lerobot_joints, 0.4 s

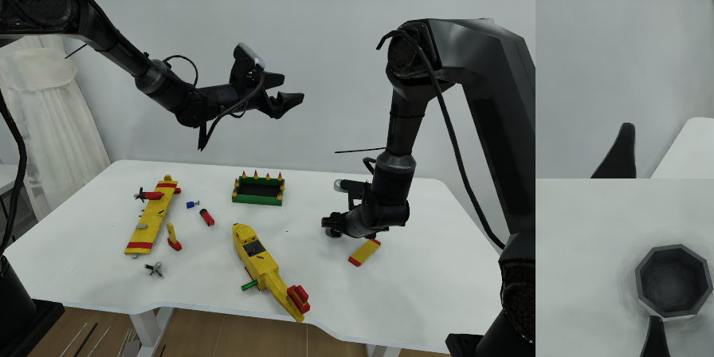R joints 21 135 -37 13 -42 6, 361 -191 46, 63 11 -77, 8 -99 -7, 53. L joints -26 114 -66 35 -52 -6, 441 -35 360, 57 -82 2, -78 -55 -29, 75. Camera -175 -57 511, 85 9 -52, 11 -99 0
{"right_j1.pos": 20.7, "right_j2.pos": 134.5, "right_j3.pos": -37.4, "right_j4.pos": 12.9, "right_j5.pos": -42.4, "right_j6.pos": 5.9, "right_grip.pos": 53, "left_j1.pos": -26.0, "left_j2.pos": 114.2, "left_j3.pos": -66.3, "left_j4.pos": 35.2, "left_j5.pos": -51.8, "left_j6.pos": -5.7, "left_grip.pos": 75}

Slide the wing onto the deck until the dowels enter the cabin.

{"right_j1.pos": 15.8, "right_j2.pos": 129.3, "right_j3.pos": -34.4, "right_j4.pos": 14.2, "right_j5.pos": -32.8, "right_j6.pos": 15.2, "right_grip.pos": 46, "left_j1.pos": -22.8, "left_j2.pos": 113.9, "left_j3.pos": -61.7, "left_j4.pos": 31.8, "left_j5.pos": -50.3, "left_j6.pos": -6.0, "left_grip.pos": 76}
